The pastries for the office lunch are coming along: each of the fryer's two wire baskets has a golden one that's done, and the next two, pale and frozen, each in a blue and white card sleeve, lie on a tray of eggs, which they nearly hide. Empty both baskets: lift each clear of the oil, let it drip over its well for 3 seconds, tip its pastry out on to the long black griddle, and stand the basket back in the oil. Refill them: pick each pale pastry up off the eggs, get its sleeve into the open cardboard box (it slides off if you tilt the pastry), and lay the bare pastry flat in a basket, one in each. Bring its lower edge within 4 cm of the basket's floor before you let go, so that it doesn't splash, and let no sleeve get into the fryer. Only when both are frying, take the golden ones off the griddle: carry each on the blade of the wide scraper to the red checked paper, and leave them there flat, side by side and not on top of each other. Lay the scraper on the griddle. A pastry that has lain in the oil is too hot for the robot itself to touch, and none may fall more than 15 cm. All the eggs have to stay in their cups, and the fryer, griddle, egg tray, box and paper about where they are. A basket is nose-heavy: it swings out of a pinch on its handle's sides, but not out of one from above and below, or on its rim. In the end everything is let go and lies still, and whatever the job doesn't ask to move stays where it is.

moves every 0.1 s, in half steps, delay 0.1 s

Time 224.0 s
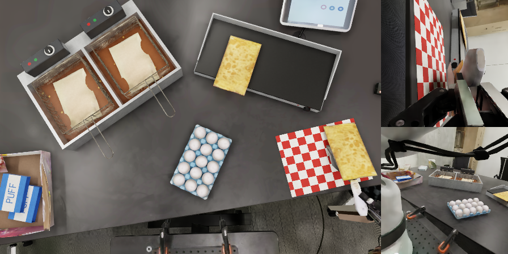C582 R634747226435519574502404526014e584667150

R484492495480498496490
R484494492483498496490
R483498489487498497490
R485502487490500497490
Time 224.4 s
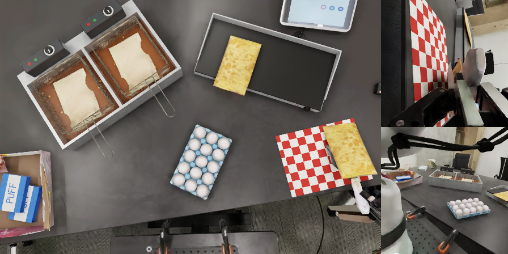C582 R634745228435524572501405532014e583662152

R486504486491500498490
R486504486493500496490
R487504487493500496490
R487502487494498498490
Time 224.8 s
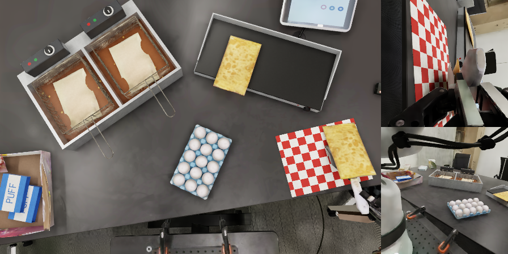C582 R634745227436526572501406534014e583660152

R485502490
R485506493
R488510495
R493510499
